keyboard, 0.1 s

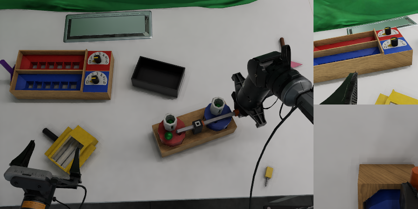R 198 761 305, -3 100 -2, 33 -1 -94, 17. L -264 692 184, 10 23 97, 98 16 -14, 100. Camera 858, -3 92 39, 100 4 0

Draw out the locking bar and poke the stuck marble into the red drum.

R> x12
